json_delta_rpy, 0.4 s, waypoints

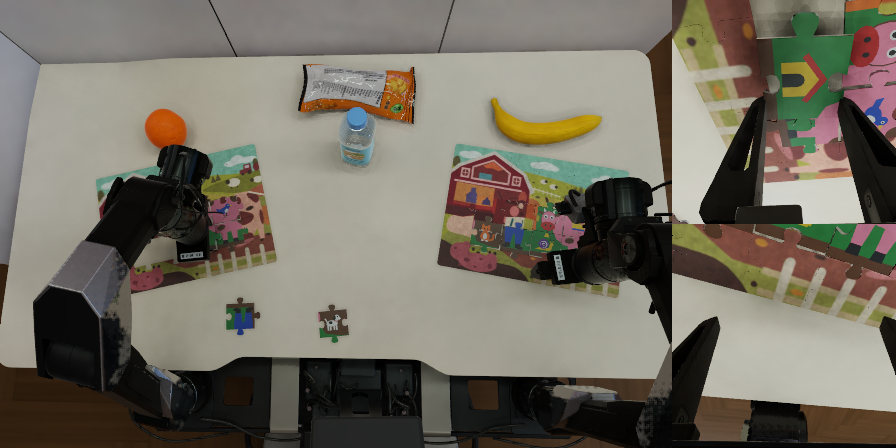R 222 -331 68, 0 1 -100, 11 -99 -1, 97. L 283 269 31, -1 0 -100, 99 10 -1, 44. Camera 147 -2 849, 19 5 -98, 1 -100 -5

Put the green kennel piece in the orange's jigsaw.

{"right": {"position": {"x": -0.3, "y": 0.1, "z": 0.0}}, "left": {"position": {"x": 0.5, "y": 6.1, "z": -4.3}, "rotation": {"roll": 0.4, "pitch": -0.7, "yaw": 6.2}, "grip": 0.39}}
